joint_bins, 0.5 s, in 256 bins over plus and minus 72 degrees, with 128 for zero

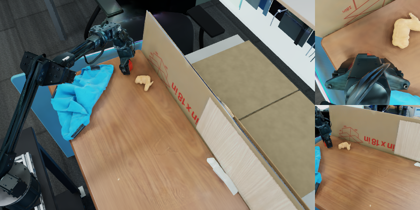R joints 38 54 -39 -7 69 64, 397 280 14, 13 -6 -99, -42 -91 0, 44. Camera 216 -312 704, 24 49 -84, 89 -45 0

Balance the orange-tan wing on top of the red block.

122 117 132 132 137 123 229
